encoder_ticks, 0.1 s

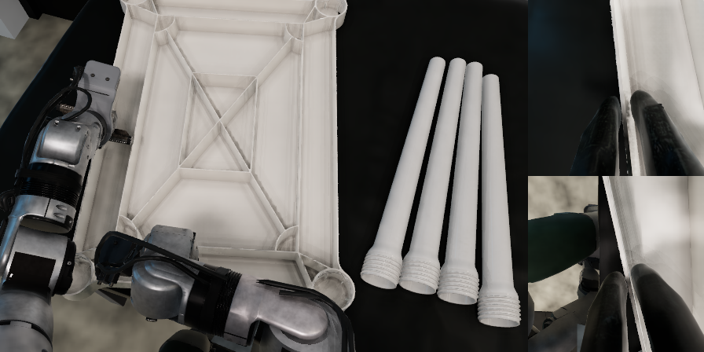R joints -73 19 71 22 6 77 53, 178 127 46, -4 13 -99, 97 24 0, 4. L joints -43 41 0 40 -14 56 -1, 384 346 42, 56 31 -76, 24 -95 -21, 7. Camera 89 -38 714, 39 15 -91, 35 -94 0
1214,2265,2856,2301,2120,2921,2651,4,1564,2511,2046,2508,1883,2683,2032,7

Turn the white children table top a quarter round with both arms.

1236,2264,2845,2298,2114,2910,2630,0,1559,2499,2049,2534,1885,2641,2031,0
